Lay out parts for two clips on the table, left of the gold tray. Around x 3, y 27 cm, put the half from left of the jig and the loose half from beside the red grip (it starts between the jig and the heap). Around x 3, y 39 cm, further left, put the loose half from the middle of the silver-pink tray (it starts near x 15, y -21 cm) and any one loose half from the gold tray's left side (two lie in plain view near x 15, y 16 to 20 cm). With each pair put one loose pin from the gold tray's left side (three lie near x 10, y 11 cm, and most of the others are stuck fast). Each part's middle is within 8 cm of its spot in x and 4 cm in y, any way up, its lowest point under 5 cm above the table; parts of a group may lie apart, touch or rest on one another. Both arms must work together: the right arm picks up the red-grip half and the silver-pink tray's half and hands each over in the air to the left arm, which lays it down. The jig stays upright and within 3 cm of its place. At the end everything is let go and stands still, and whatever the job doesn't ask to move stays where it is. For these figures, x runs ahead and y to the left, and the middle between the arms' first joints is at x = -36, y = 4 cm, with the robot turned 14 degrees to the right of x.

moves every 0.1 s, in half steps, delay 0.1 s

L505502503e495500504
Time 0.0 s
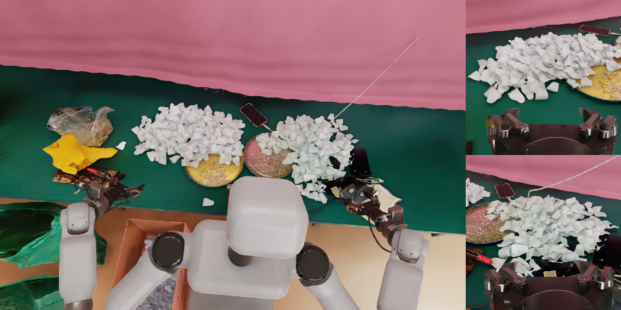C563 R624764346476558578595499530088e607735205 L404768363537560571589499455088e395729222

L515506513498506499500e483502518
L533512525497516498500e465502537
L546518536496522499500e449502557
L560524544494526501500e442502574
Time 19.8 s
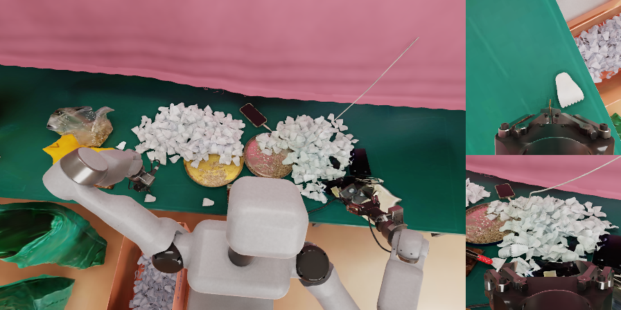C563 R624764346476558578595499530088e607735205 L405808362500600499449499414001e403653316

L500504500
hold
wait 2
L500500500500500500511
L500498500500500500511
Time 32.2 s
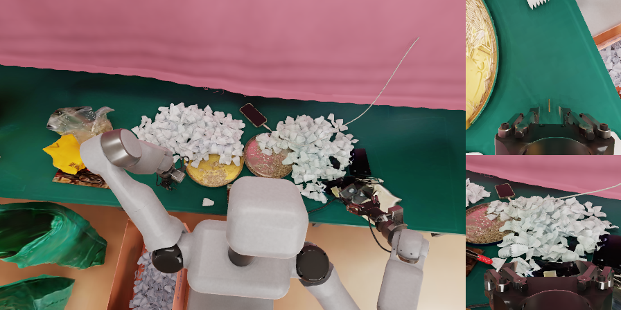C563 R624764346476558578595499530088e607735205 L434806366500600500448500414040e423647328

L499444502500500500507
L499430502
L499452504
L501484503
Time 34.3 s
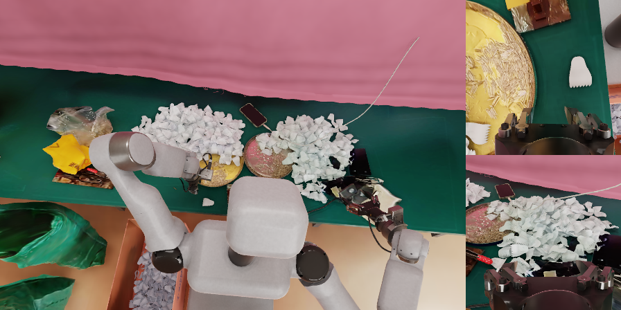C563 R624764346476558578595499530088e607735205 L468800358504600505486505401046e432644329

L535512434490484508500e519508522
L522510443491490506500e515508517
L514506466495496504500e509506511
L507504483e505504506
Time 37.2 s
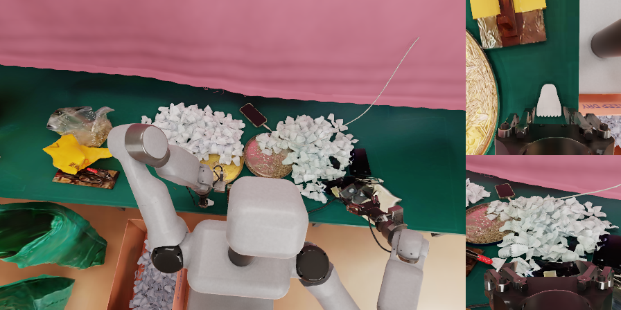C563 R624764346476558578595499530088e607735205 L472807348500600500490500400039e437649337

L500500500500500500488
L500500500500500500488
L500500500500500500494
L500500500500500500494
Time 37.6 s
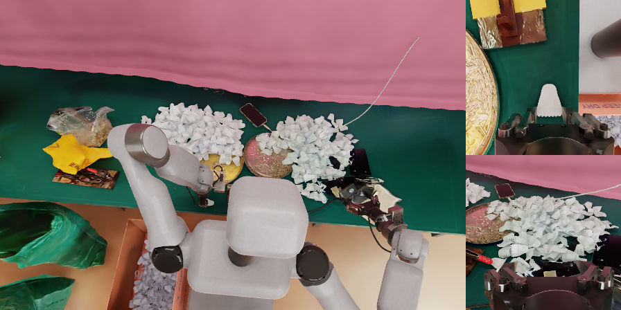C563 R624764346476558578595499530088e607735205 L472807348500600500490500400036e437648337

L500488500500500500494
L500476500500500500504
L501446503
L502424504
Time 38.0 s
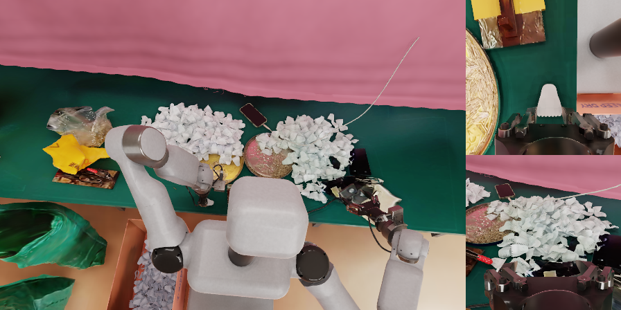C563 R624764346476558578595499530088e607735205 L472800347500600498491498400036e436645332

L503446509
L502480508
hold
hold
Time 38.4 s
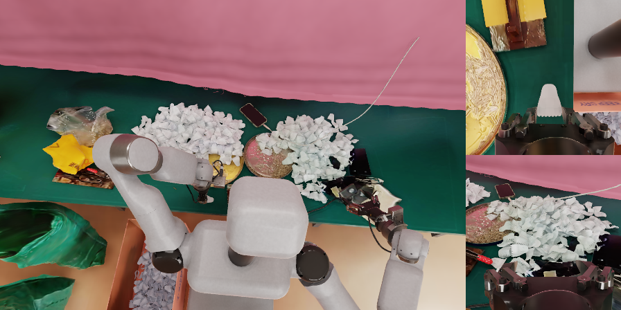C563 R624764346476558578595499530088e607735205 L472796348500600500490500400036e434641325

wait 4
L493502507e496502499
L471506524504500498500e484504499
L441512544505498496500e469508496
L407518550e458510493
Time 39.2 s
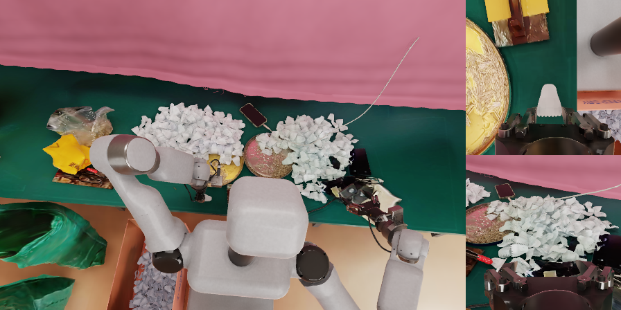C563 R624764346476558578595499530088e607735205 L464797354501600502489502401036e429642324

L383524543e452514492
L371528525e451516490
L373528505498498503500e455514488
L393524490495498504500e465512491
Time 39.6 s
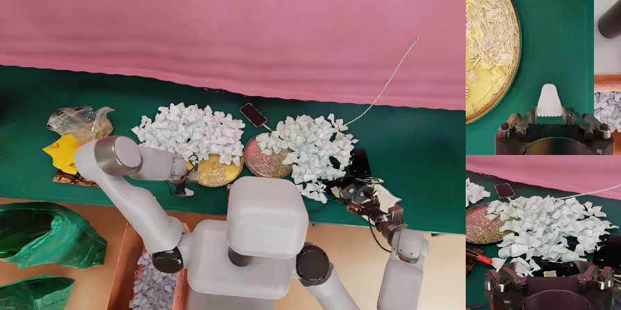C563 R624764346476558578595499530088e607735205 L443802358501600502489502401036e422644323

L432516490e477508494
L471506497e491504496
L493500500
L501500503
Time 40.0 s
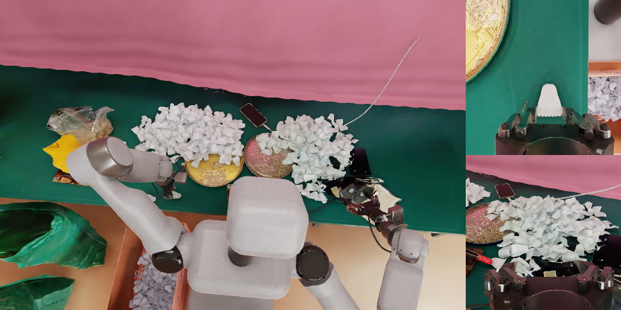C563 R624764346476558578595499530088e607735205 L434804356500600500490500401036e418646322

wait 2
L501504503
L501508503
L500510500
L500510500
L500510500
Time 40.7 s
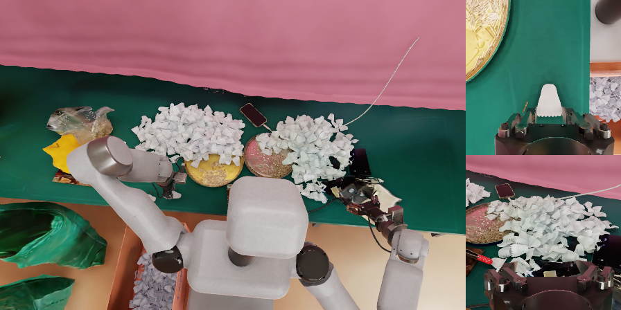C563 R624764346476558578595499530088e607735205 L434806356500600500490500401036e418647323

L499510502
L499506502
hold
hold
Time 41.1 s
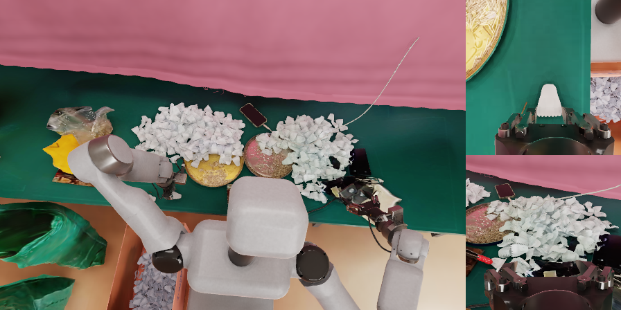C563 R624764346476558578595499530088e607735205 L434807356500600500490500401036e418647324

hold
L500500500500500500514
L500498500500500500511
L500482500500500500508
L500464500
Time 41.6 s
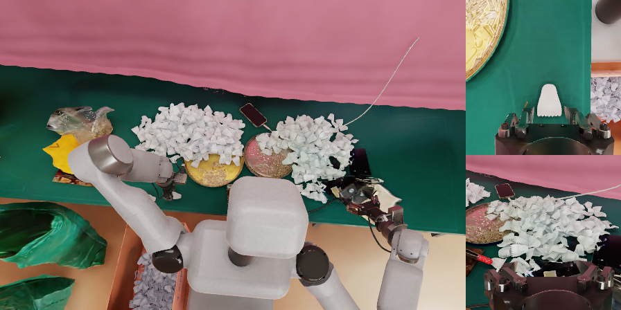C563 R624764346476558578595499530088e607735205 L434805356500600500490500401046e419645321

L501442503
L501426503
L499450504
L499482504
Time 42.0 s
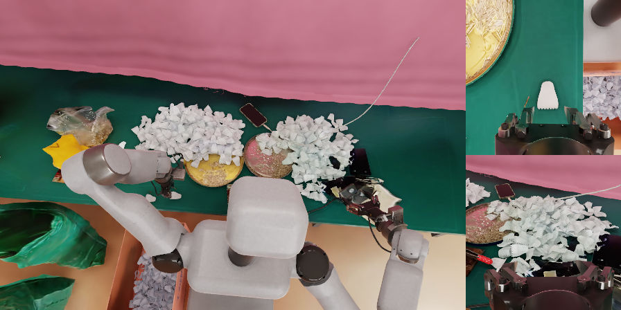C563 R624764346476558578595499530088e607735205 L434794357500600500490500401046e420641314

L501500496
hold
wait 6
R495502504498498499500e507498505
R485510514495490497500e525494517
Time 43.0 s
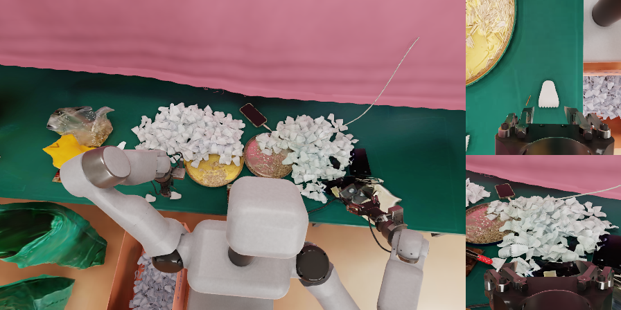C563 R624765346475558577595499531088e609735207 L434794356500600500490500401046e421640313

R468522529492478494500e551486535
R453532540487468491500e571478556
R442540545483462486500e584472575
R434548547482456483500e589466593
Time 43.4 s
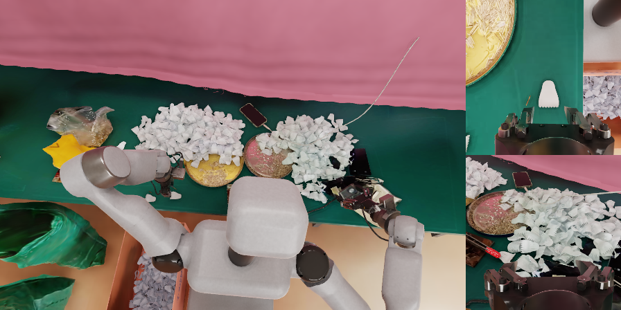C563 R613772355463569563584495554088e623730220 L434794356500600500490500401046e421640313

R427556542479452481500e589460610
R426560537476450479500e584456625
R428562531475448476500e575452639
R437560525476450474500e560450643
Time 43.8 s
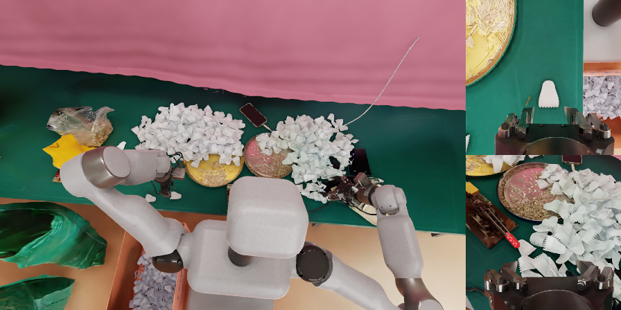C563 R599783362458582539562494579088e637722242 L434794356500600500490500401046e421640313

R446556519478452473500e542452640
R455554513480456472500e528456633
R463546508483462476500e513462618
R471538504485468480500e505470598
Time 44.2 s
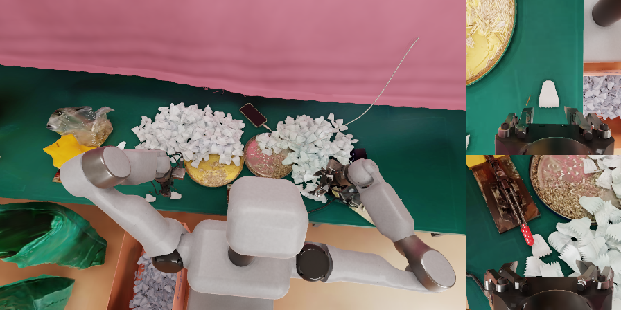C563 R589793365467593514532497595088e644713267 L434794356500600500490500401046e421640313

R483526503490476483500e501474573
R493512503495486489500e498484542
R499504502498494496500e500494514
hold
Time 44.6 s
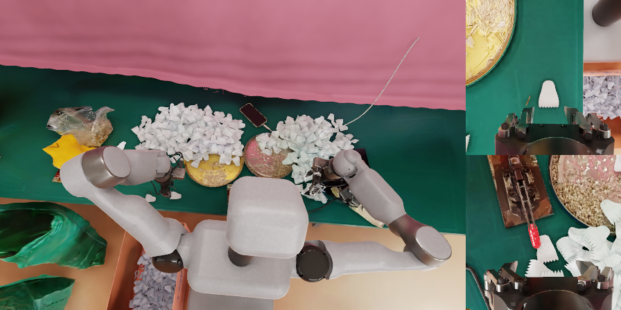C563 R587797365473596506521500598088e645710279 L434794356500600500490500401046e421640313

hold
hold
hold
R499508502500502500460
R496516502500504500460
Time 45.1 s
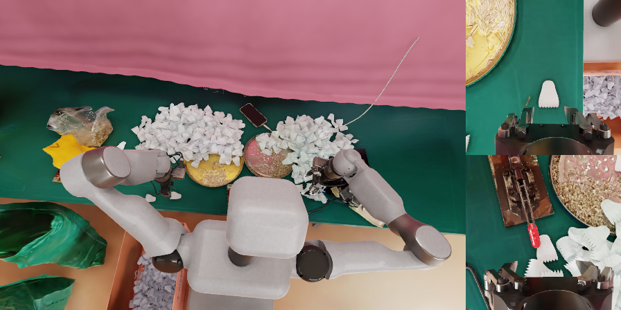C563 R587797365473596506521500598078e645710280 L434794356500600500490500401046e421640313

R496516502500504500465
R494516501500502500484
R494516501500502500494
R494516498
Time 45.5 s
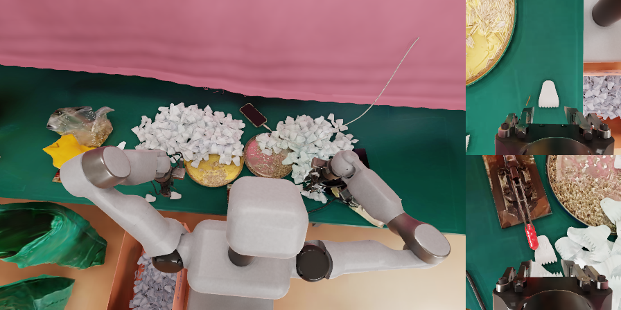C563 R586801366473596507523500597043e645710281 L434794356500600500490500401046e421640313

R496514499
R496512499
R496512499
R496510499
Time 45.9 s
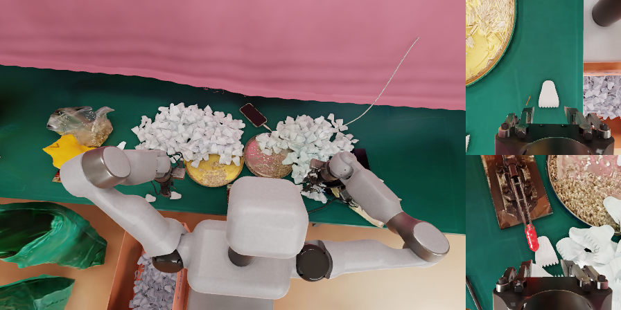C563 R585803366474596507523500597043e645710282 L434794356500600500490500401046e421640313

R497508501
R497508501
R497510501
R497510501
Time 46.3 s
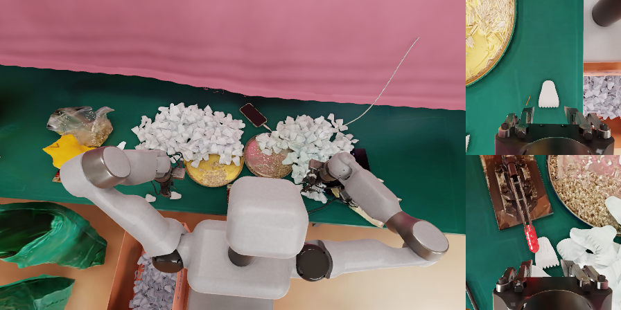C563 R585805366474596506523500597043e644710283 L434794356500600500490500401046e421640313

R497510501
R497510501
R497510501
R497510501
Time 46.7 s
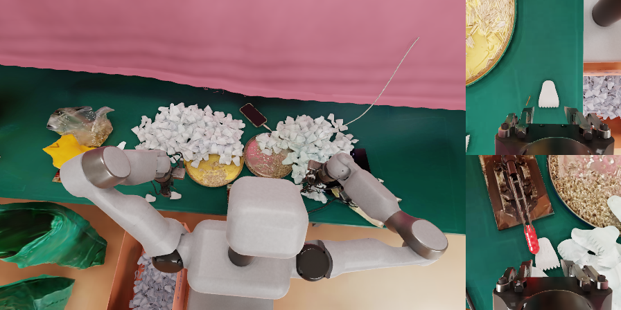C563 R584806366474596506523500597043e644710283 L434794356500600500490500401046e421640313

R497510501
R499508502
R500504500
hold
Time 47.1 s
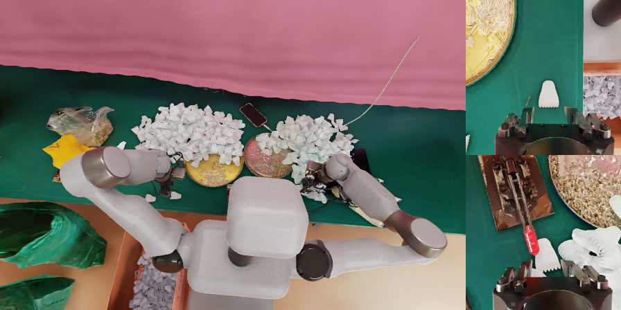C563 R584807366474596506523500597043e644709284 L434794356500600500490500401046e421640313

Re499490502
Re499490502
R501498503
hold
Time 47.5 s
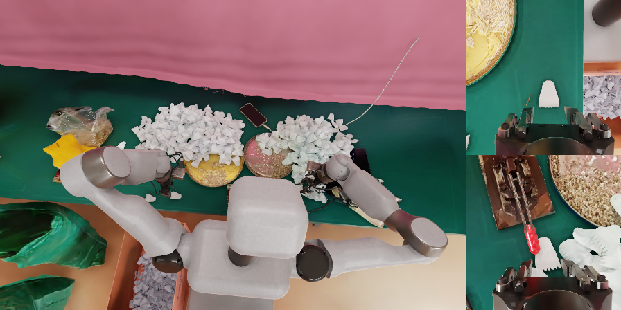C563 R584808366474596506523500597043e644709284 L434794356500600500490500401046e421640313

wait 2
R499498502500500500494
R499498502500500500494
R500500500500500500488
R500500500500500500488
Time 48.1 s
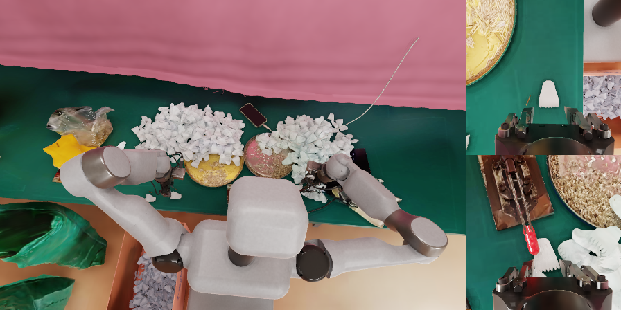C563 R584807366473596506523500597037e644708284 L434794356500600500490500401046e421640313

R500500500500500500488
R500500500500500500494
R500500500500500500494
R502498504500516500494
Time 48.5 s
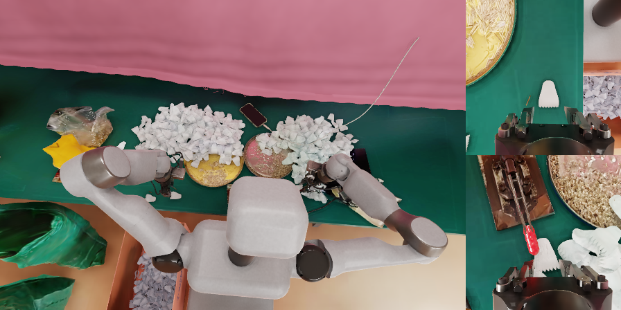C563 R584807366473596506523500597037e644709284 L434794356500600500490500401046e421640313

R505494506500532500504
R507492505500520500500
R504492505
R504472505
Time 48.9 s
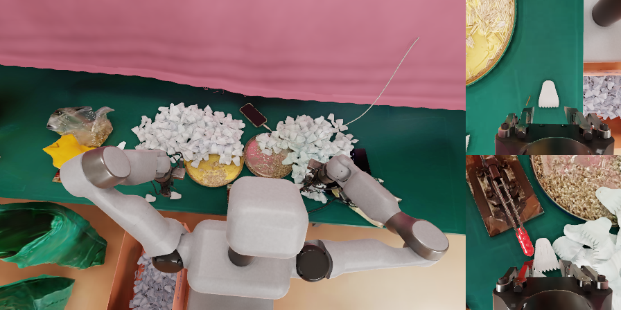C563 R585805368475596510536500593037e645709282 L434794356500600500490500401046e421640313

R504450505
R504420505
R501398503
R500432507
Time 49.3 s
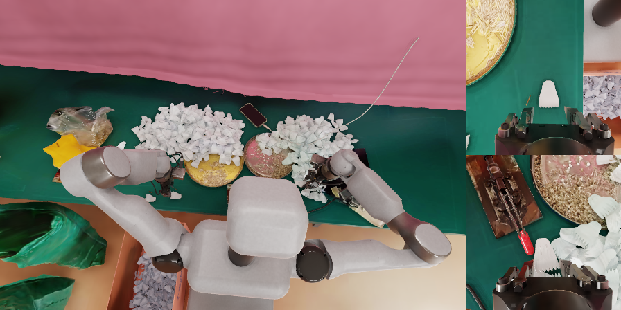C563 R585791368474596509536501593037e645708281 L434794356500600500490500401046e421640313

R501478506
R501502496
hold
hold
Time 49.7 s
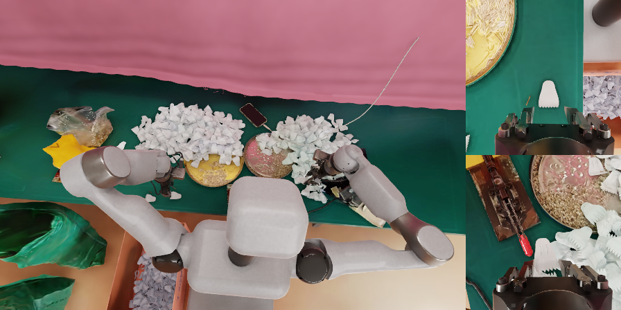C563 R586789369475596510536500593037e645707280 L434794356500600500490500401046e418641310

L518480510501490491500e475502476
L565436525503468471500e424514424
L609392543505454450500e387536386
L601396540506468453500e406540404
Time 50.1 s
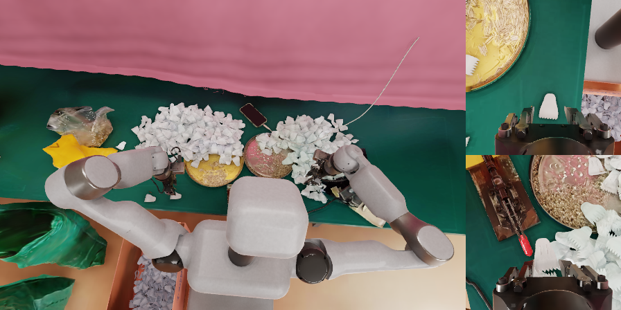C563 R586789369475596510536500593037e645707280 L449781360523597502513499401046e410643302

L547444523506488477500e457522453
L510484510502498494500
hold
hold
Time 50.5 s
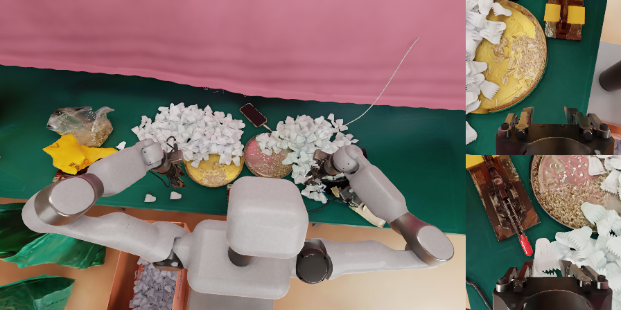C563 R586789369475596510536500593037e645707280 L452776362529596504516500401046e402646294

hold
hold
R492498504e499498504
R473494515502496504500e498488520
R446486533507490505500e493480542
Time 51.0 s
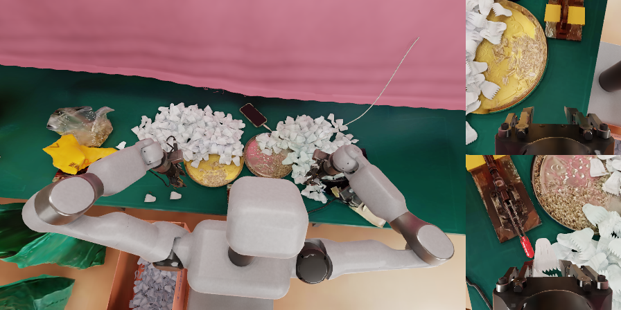C563 R583788369473596510535500594037e644705283 L452776362529596504515500401046e402646294

R417480543508484506500e486470566
R388474550509480508500e480460586
R364472550508478513500e468454599
R341474544507478515500e456450610
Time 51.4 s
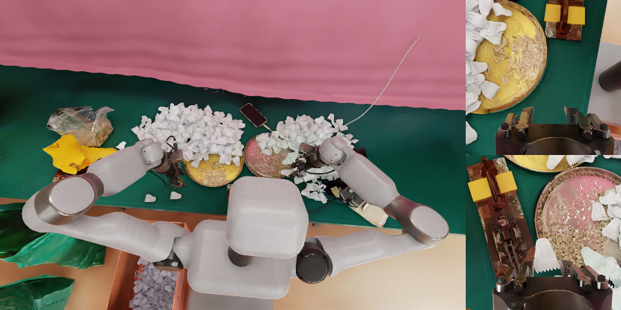C563 R560783378465593511523497597037e639698299 L452776362529596504515500401046e402646294

R321476535506478516500e441450617
R307478520505480518500e428454618
R301482504502482518500e416458615
R299488486500484517500e403462610
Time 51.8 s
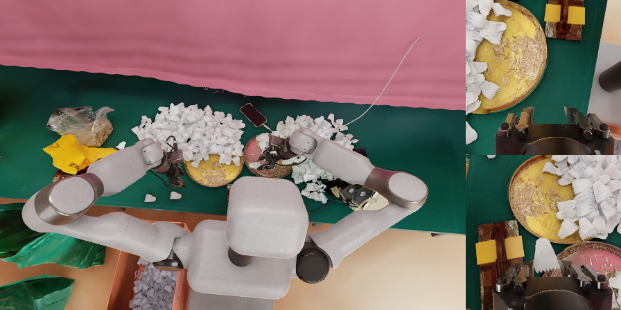C563 R514777382450586507508497600037e622687325 L452776362529596504515500401046e402646294

R303494472496488517500e395468603
R316500456493490514500e392476591
R334506452494494513500e392482576
R354510448493496510500e398488564
